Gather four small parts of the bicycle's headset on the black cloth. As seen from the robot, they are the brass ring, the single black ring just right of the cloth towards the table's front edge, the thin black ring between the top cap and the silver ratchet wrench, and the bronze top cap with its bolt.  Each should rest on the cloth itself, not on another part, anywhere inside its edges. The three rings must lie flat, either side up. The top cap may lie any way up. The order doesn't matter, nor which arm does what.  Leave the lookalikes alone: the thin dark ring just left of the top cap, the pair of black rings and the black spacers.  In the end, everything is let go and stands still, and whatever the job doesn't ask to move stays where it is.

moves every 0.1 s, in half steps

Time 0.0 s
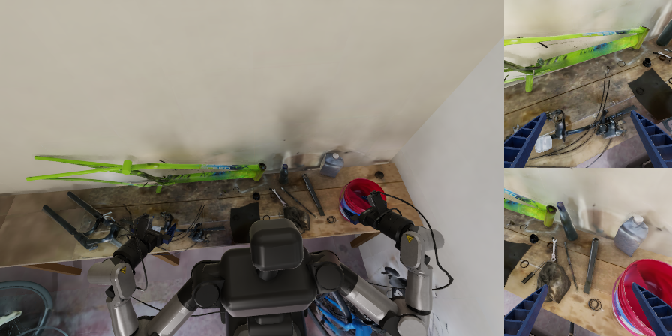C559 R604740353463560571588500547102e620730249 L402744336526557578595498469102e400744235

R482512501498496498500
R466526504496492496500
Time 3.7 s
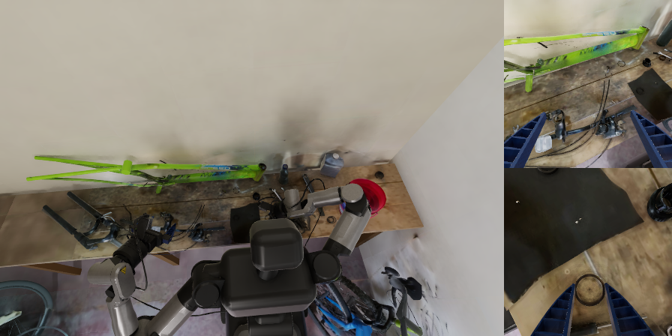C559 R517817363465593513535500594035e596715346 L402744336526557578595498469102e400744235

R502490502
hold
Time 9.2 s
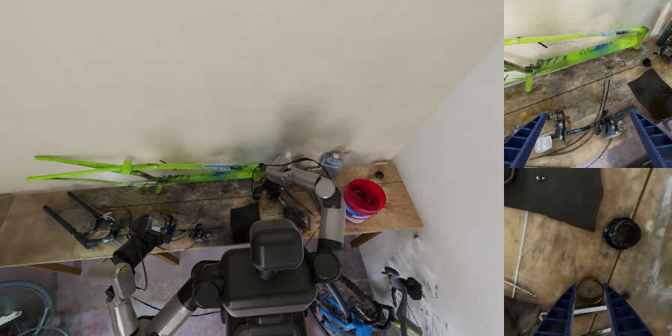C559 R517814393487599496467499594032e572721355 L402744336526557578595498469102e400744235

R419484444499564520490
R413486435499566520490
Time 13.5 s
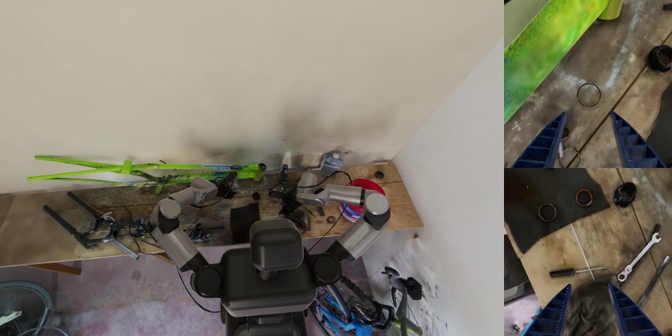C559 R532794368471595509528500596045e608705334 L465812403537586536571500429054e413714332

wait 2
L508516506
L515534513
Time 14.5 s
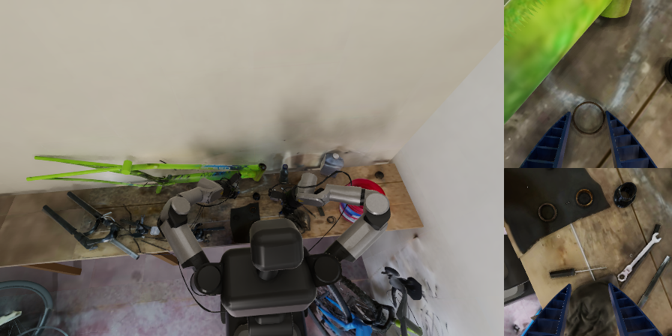C559 R532794368471595509528500596045e608705334 L471823409537585537570500429040e419723338

L496496496500500500486
L492490494500500500490
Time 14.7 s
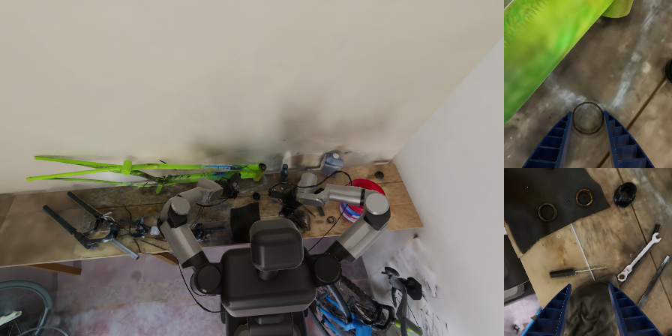C559 R532794368471595509528500596045e608705334 L470823409537585537571500429038e418722337

L489472483500502500490
L485458477498500500490
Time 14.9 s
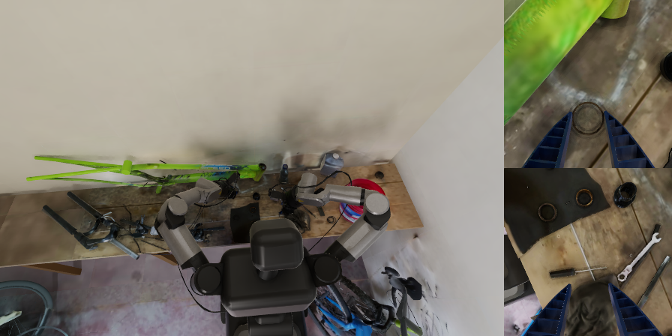C559 R532794368471595509528500596045e608705334 L469821407537585537570500429038e417721336

L489472485
L498492492
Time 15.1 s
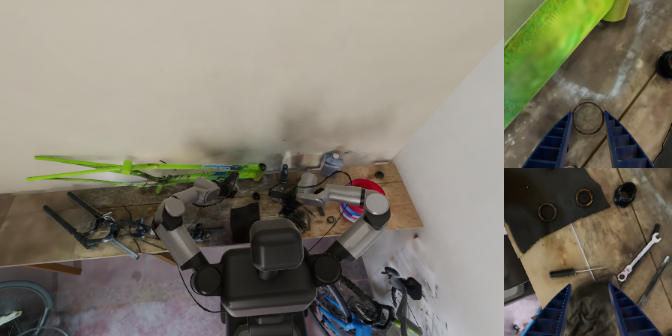C559 R532794368471595509528500596045e608705334 L467817406537585537571500429038e415718335

L502502492
L502500494
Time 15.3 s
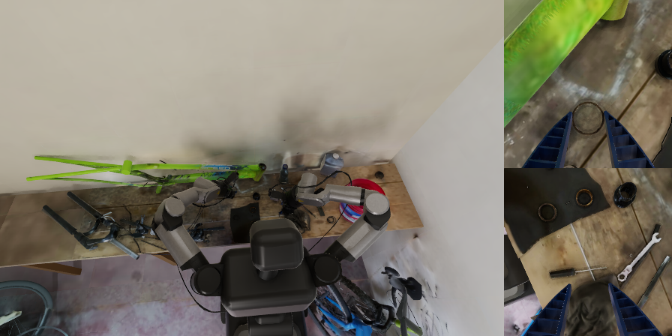C559 R532794368471595509528500596045e608705334 L467817406537585537571500429038e415718335

L502500494
L502500494
L502502494
L500502494
L500502494
L502502494
L502502494
L500500494
L500502494
L511500473500504500490
L520498453500506500490
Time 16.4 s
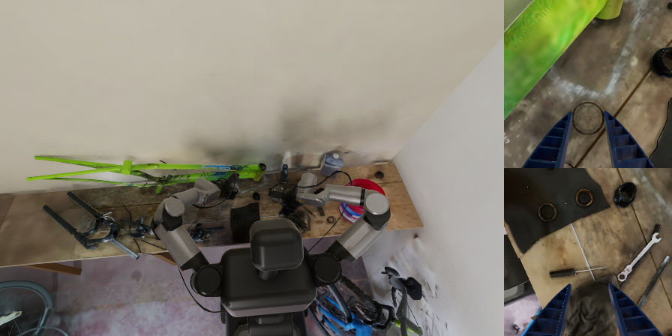C559 R532794368471595509528500596045e608705334 L469817403537585537570500429038e415716334

L534494420498512502490
L545490396498516502490
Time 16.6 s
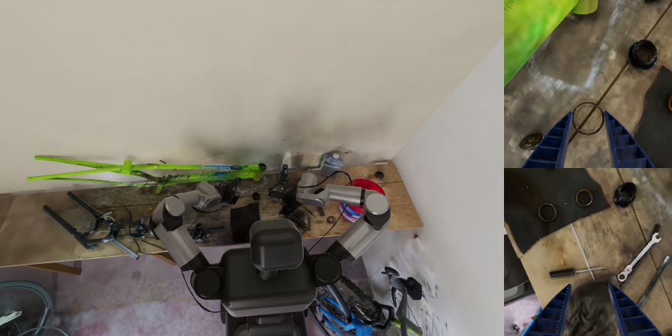C559 R532794368471595509528500596045e608705334 L473816395539585535568500426038e418710333

L550490386498518500490
L528494425500512502490
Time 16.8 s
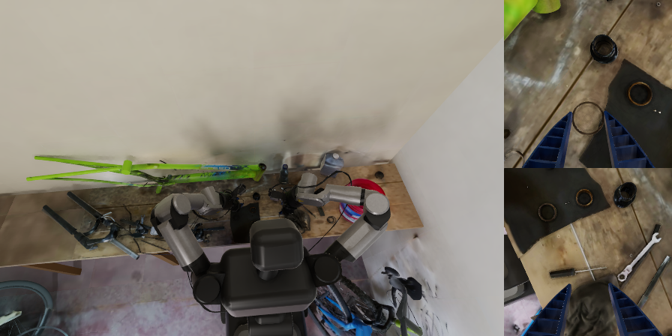C559 R532794368471595509528500596045e608705334 L478815387542585533564498424038e423703333

L524496421500512506490
L531514413502508504490e378586468
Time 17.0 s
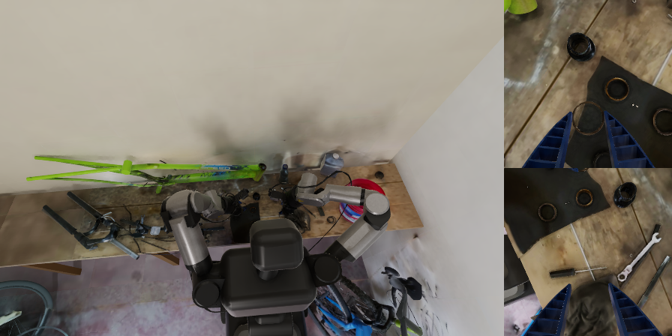C559 R532794368471595509528500596045e608705334 L482815379543585531560499420038e435696335

L521534413502506506490e300648460
L518544429e274676462
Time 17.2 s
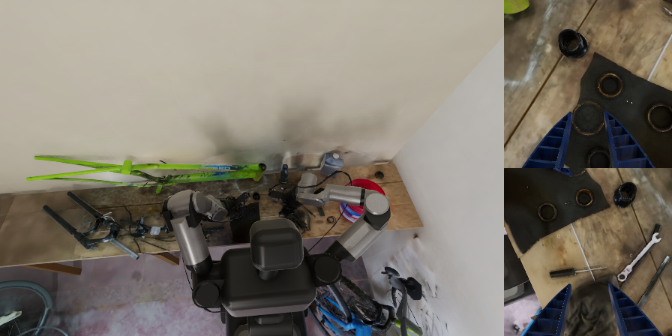C559 R532794368471595509528500596045e608705334 L483816376543585532559501419038e436696335

L515556437e282686465
L507546448494500502514e292680461
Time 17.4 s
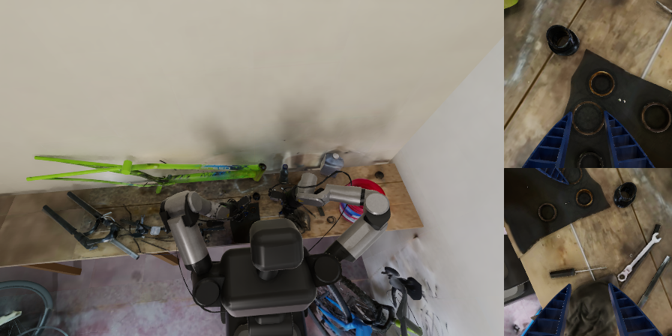C559 R532794368471595509528500596045e608705334 L484818374543584533558502419038e433698335

L502536458494500502513e306668456
L500526466492500502509e324652455
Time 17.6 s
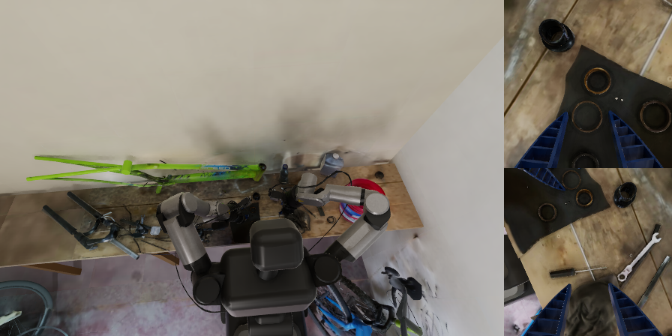C559 R532794368471595509528500596045e608705334 L484821373542584533558503419049e427703335

L500518470492500502500e344636454
L499512472492500500500e366620455
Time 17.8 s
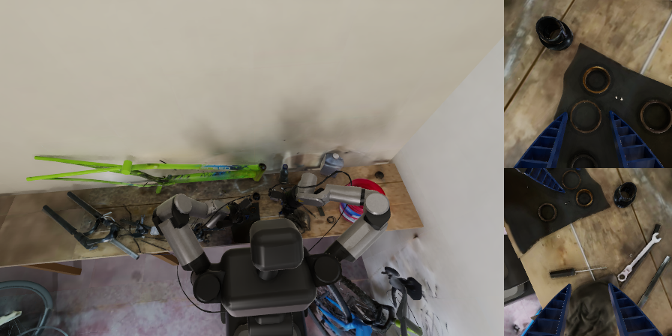C559 R532794368471595509528500596045e608705334 L485822372542584534558503419050e421708335

L499508474492500500500e388602460
L495508472490500499500e418578466
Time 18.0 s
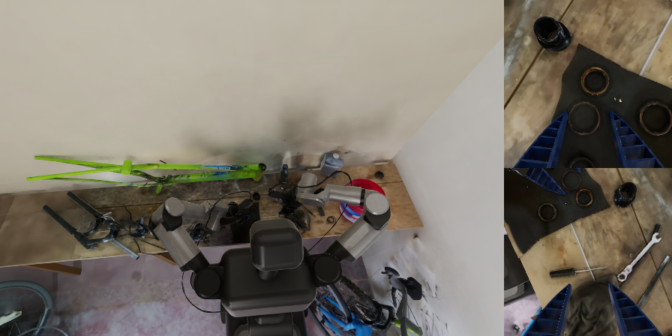C559 R532794368471595509528500596045e608705334 L485822372542584534558504419050e415713333

L493504474490500499500e447548473
L497502482492498498500e477520487
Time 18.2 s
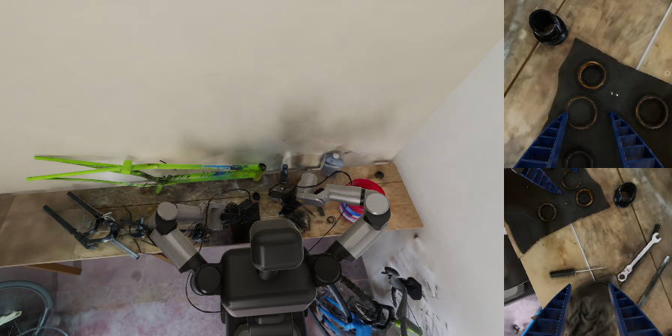C559 R532794368471595509528500596045e608705334 L484822370542585531558501419050e409719330

L501502488
L500502492
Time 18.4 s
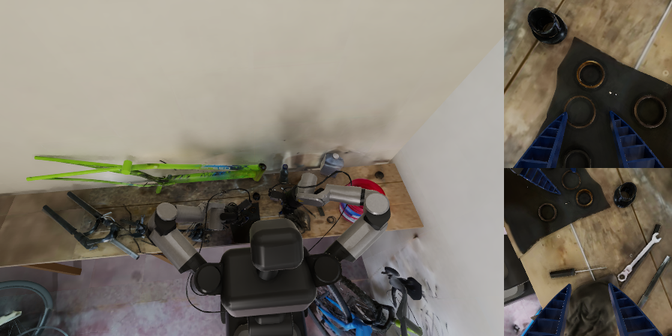C559 R532794368471595509528500596045e608705334 L484822370542585531558500419050e409719330

L500502492
L500502492
L500502494
L500502494
L500502494
L500502494
L500502494
L500502494
L500502494
L500502494
L500482494
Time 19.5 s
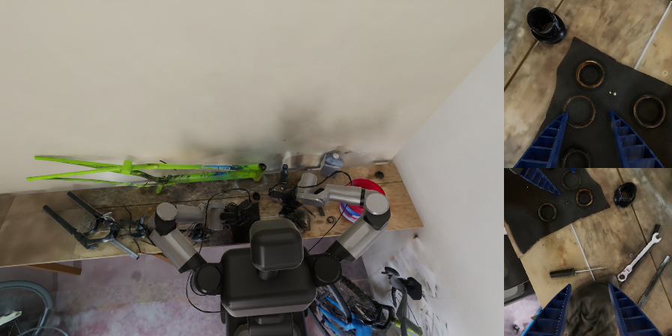C559 R532794368471595509528500596045e608705334 L484822369542586530559499419050e409718330

L500462496
L479446519502498500500
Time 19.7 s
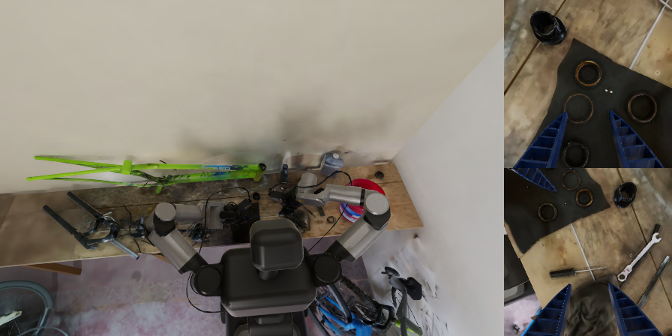C559 R532794368471595509528500596045e608705334 L484819369542586529559499419050e409716329

L458444536502496502500
L439466553500494504492
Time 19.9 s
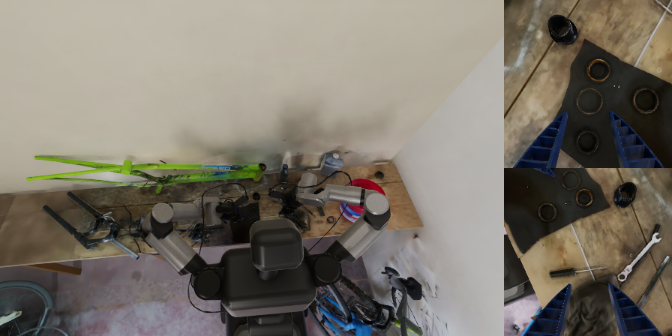C559 R532794368471595509528500596045e608705334 L478814372541587529559499419049e409709326

L429484564500492504492
L422492566500488504491
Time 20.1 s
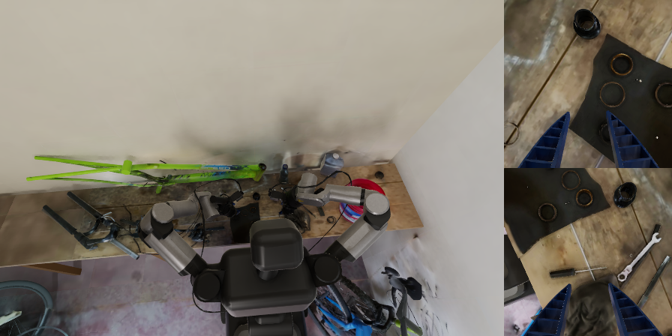C559 R532794368471595509528500596045e608705334 L471813378539587529561499421042e408707325

L425492564500488502494
L425494562500488502492
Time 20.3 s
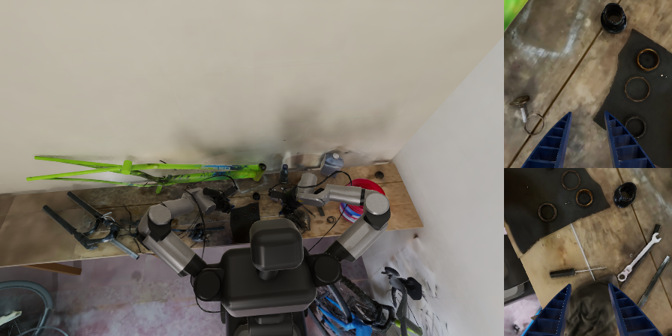C559 R532794368471595509528500596045e608705334 L463812384537588530564499423038e406708324

L427494560498488504494
L427494560498490504492
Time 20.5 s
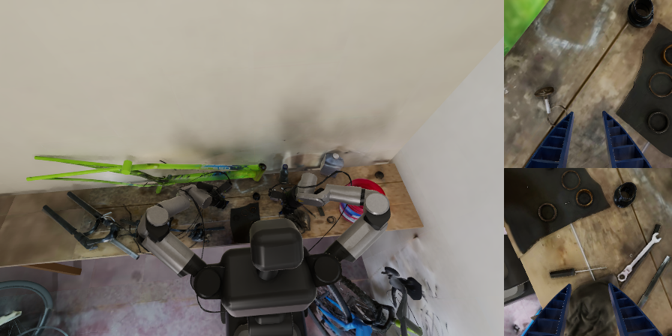C559 R532794368471595509528500596045e608705334 L456812390534589530566500425033e404711323

L429494560498490502494
L441496547500490502495
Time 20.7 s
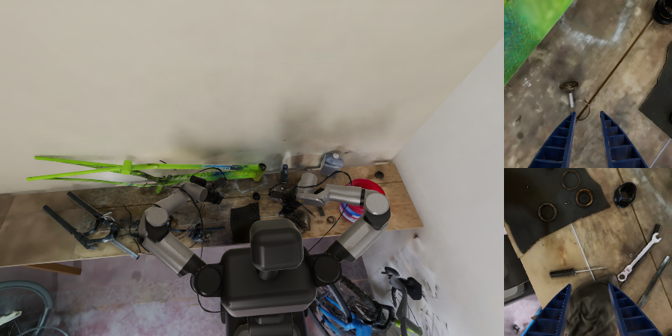C559 R532794368471595509528500596045e608705334 L448812395533590530569499427029e404714323

L458496536500494502500
L481496519
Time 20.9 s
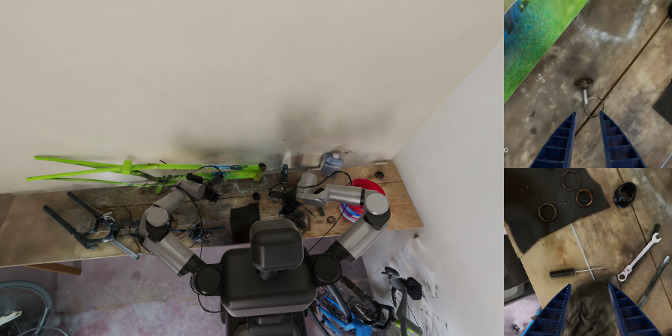C559 R532794368471595509528500596045e608705334 L445812398532590530570500428027e404715324

L493496510
hold
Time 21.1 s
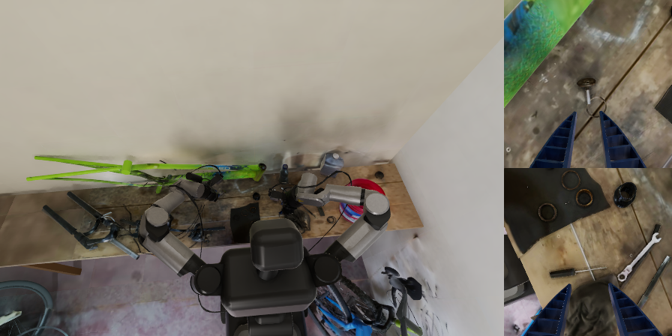C559 R532794368471595509528500596045e608705334 L445812398532590530570499428027e404715324

L500498504
L500496504
L500496504
L500496504
L500496504
L500496504
L498498504
hold
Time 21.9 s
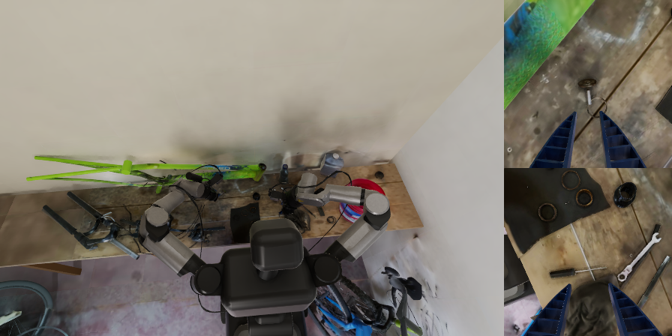C559 R532794368471595509528500596045e608705334 L445811399532590531570500429027e404715324

hold
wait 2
L508518504
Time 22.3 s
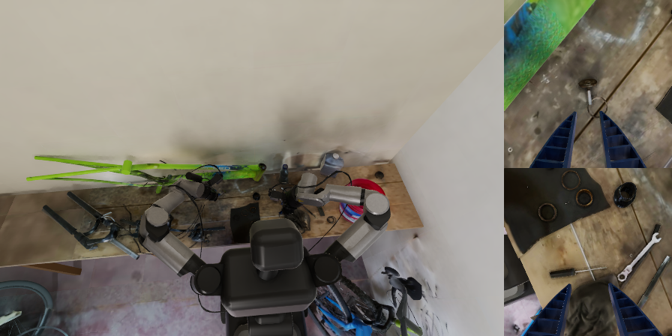C559 R532794368471595509528500596045e608705334 L445812399532590531570500429027e404716324

L516536509
L519548511
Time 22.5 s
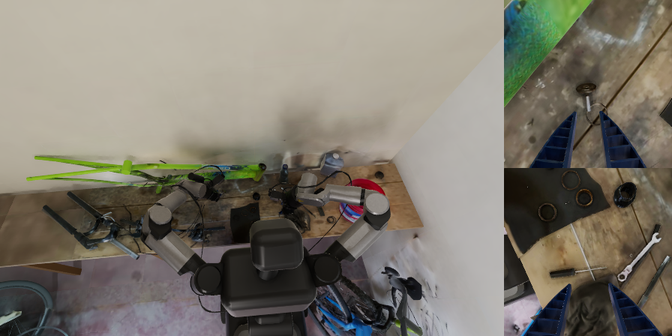C559 R532794368471595509528500596045e608705334 L446815400532590531570500428027e405717326

L517552515
L513538511
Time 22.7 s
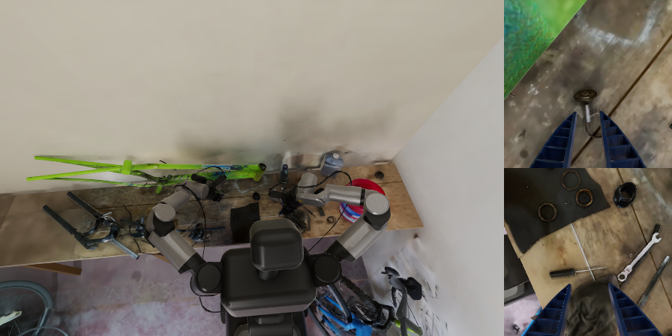C559 R532794368471595509528500596045e608705334 L448821401532590530570500428027e407721329

L508522506
L504510504502498500473
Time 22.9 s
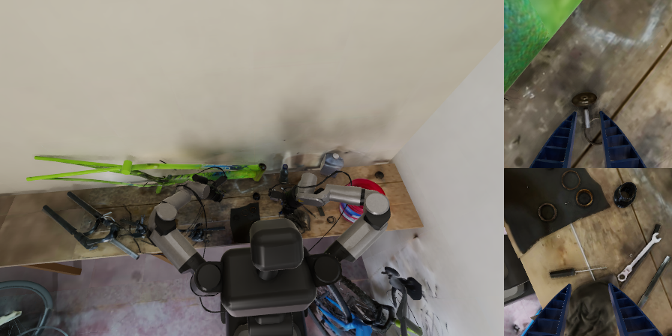C559 R532794368471595509528500596045e608705334 L449823402531590531570500429020e408722330

L502504502500500500473
L500496494500502500487
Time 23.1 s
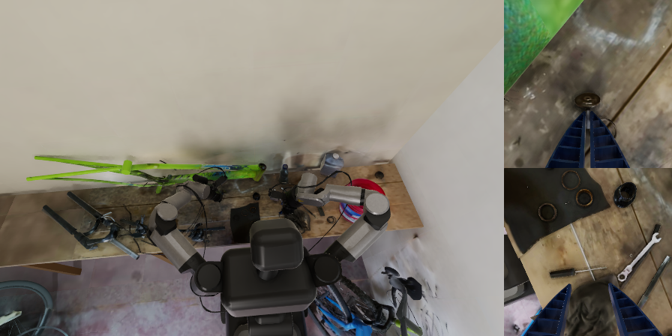C559 R532794368471595509528500596045e608705334 L449823402531590531570500429005e408722330

L498488494
L493470488
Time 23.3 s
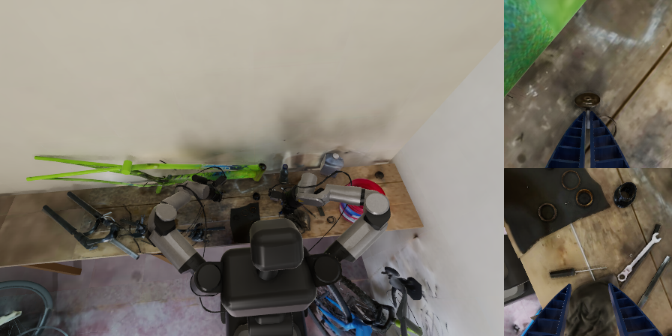C559 R532794368471595509528500596045e608705334 L448821402531590531570500429005e407721329

L489454483
L493468490
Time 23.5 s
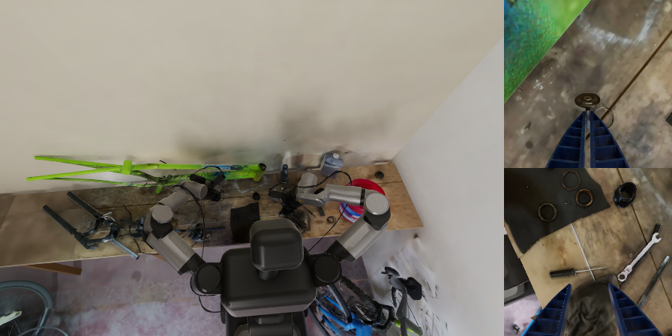C559 R532794368471595509528500596045e608705334 L447817400531590531570500429005e406719327

L500490494
L504500494
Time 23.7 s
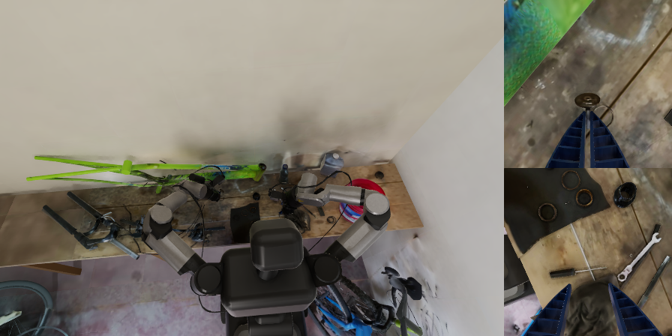C559 R532794368471595509528500596045e608705334 L446816400531590531570501429005e405718327

L504500496
L504500496
L504500496
L504500496
L504500496
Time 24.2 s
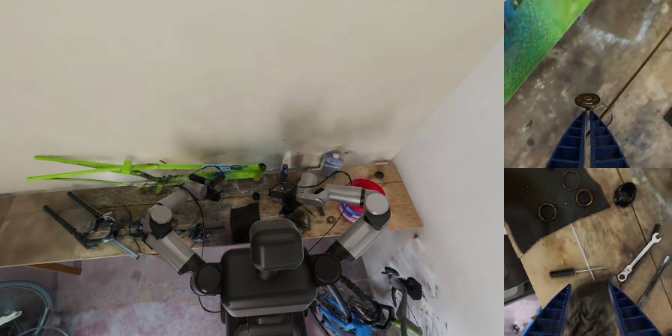C559 R532794368471595509528500596045e608705334 L447816400531590531570500429005e405718327

hold
hold
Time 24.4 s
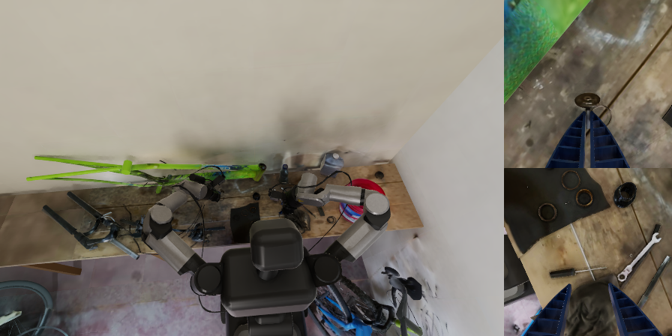C559 R532794368471595509528500596045e608705334 L447816400531590531570500429005e405718326

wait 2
L513498481
L524498461500504500496
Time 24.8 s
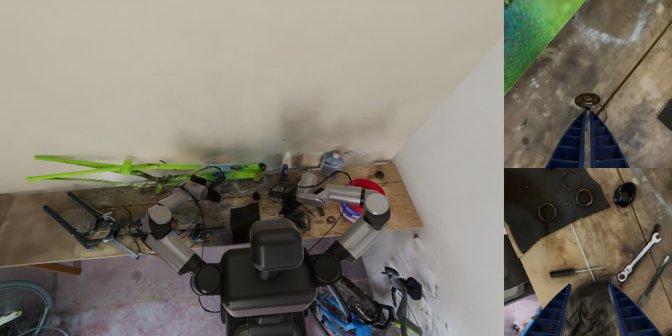C559 R532794368471595509528500596045e608705334 L448816398531590532571500429005e405717326

L541496436498508500496
L552494423500508500496
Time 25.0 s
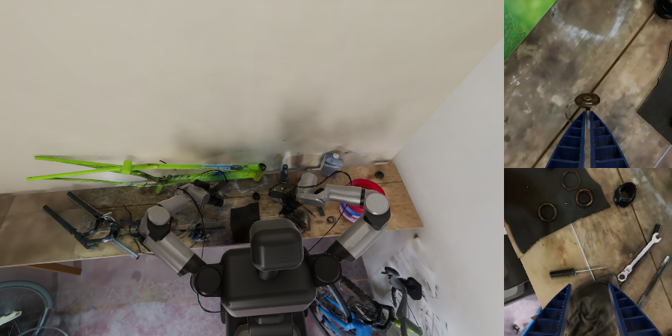C559 R532794368471595509528500596045e608705334 L452816392532590530569500428005e404714324

L558494415500512500496
L556494415500512500496
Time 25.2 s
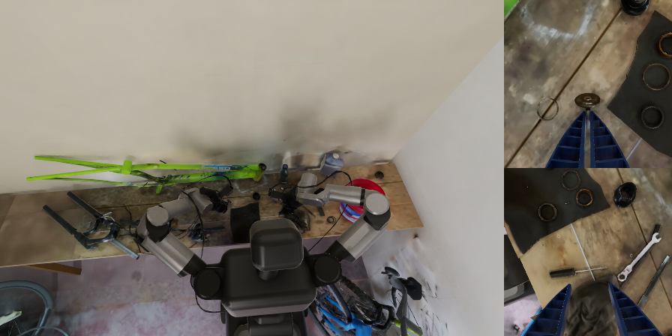C559 R532794368471595509528500596045e608705334 L459815381533590529566500425005e405709322

L554494415500510500496
L557494413500510500496
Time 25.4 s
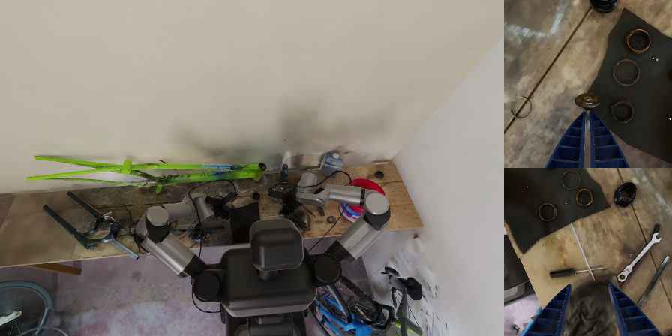C559 R532794368471595509528500596045e608705334 L465815372534590528564500423005e405706322

L557496413500510500496
L557498413500512502496
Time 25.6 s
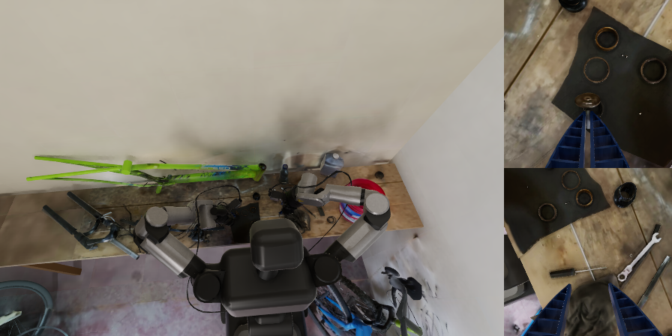C559 R532794368471595509528500596045e608705334 L471814363535590527562500421005e405706321

L550516424500510500496
L545536434500506500496
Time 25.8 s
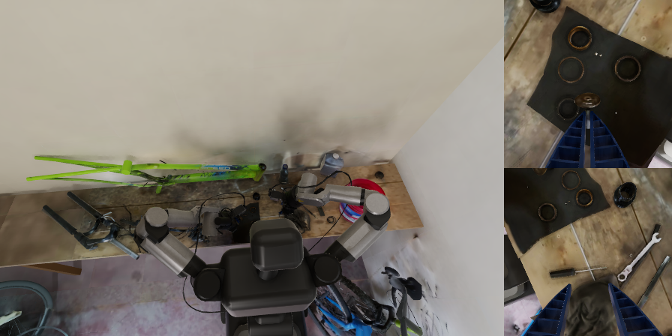C559 R532794368471595509528500596045e608705334 L475816357535590527560501420005e405709322

L524542457
L511536481
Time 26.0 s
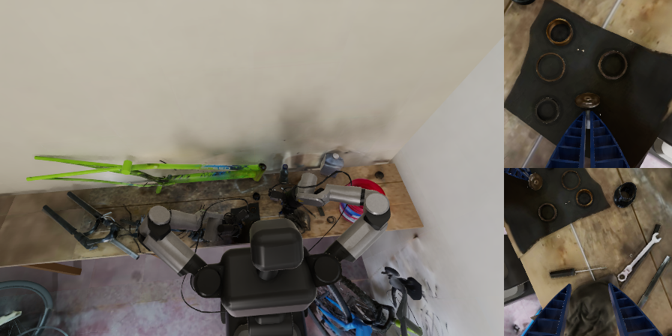C559 R532794368471595509528500596045e608705334 L478820353536590526558500419005e405713325

L500522498
L498508506
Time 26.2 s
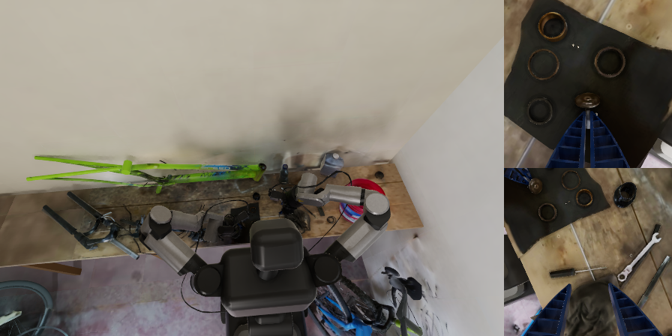C559 R532794368471595509528500596045e608705334 L478822352536590525558500419005e405715325

L498502508
L498502508
L498502508
L498502506
L498502506
L498502506
L498502506
L498502506
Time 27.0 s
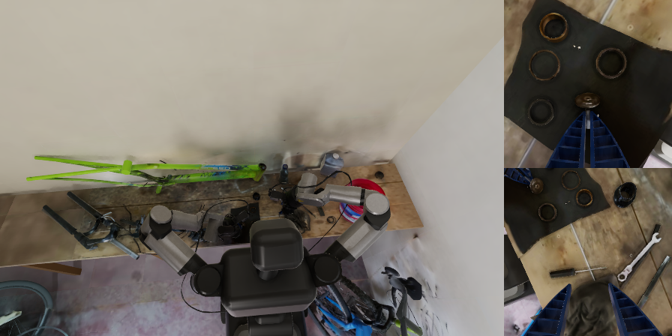C559 R532794368471595509528500596045e608705334 L478822352536590526558500419005e405715326

L498500504
hold
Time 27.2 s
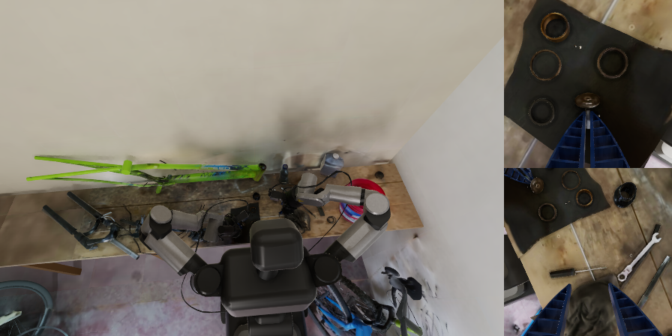C559 R532794368471595509528500596045e608705334 L478822352536590526559500419005e405715326

hold
L498500502500500500518
L498500502500500500518
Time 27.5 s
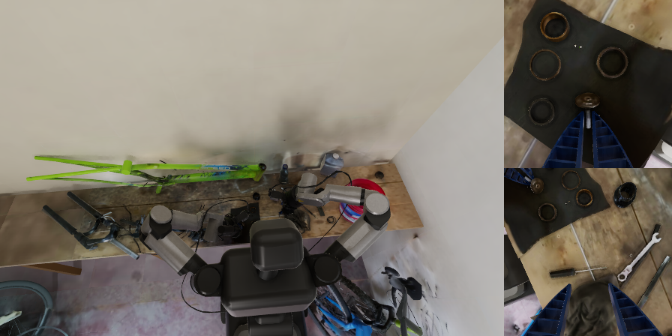C559 R532794368471595509528500596045e608705334 L478822352536590526558500419014e405715326

L500500502500500500512
hold
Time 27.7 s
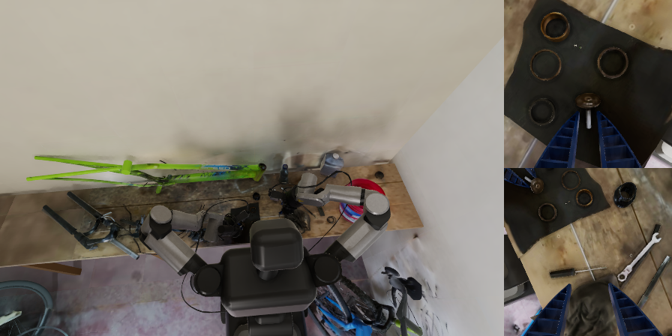C559 R532794368471595509528500596045e608705334 L478822353536590526558500419021e405715326

hold
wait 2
L498474500
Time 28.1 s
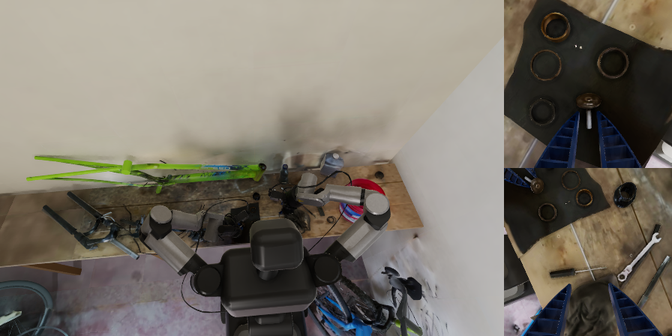C559 R532794368471595509528500596045e608705334 L478822353536590526558500419021e405715326

L498450500
L494414492500500498520
